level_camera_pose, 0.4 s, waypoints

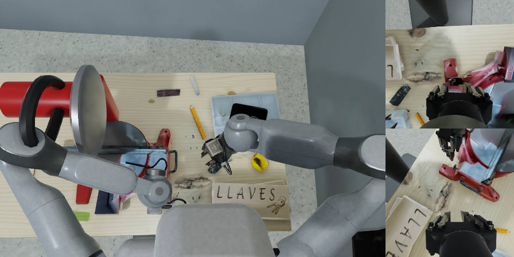R 65 1133 320, -27 96 0, -50 -14 86, 29. L -103 1171 233, -4 98 20, -100 -4 -1, 40. Camera 1294, 2 93 36, 100 -2 0
R516783330473596500450486586029 L474793308496598520400496499040

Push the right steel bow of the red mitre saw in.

R516783330473596500450486585030 L473789309496598521400497499042
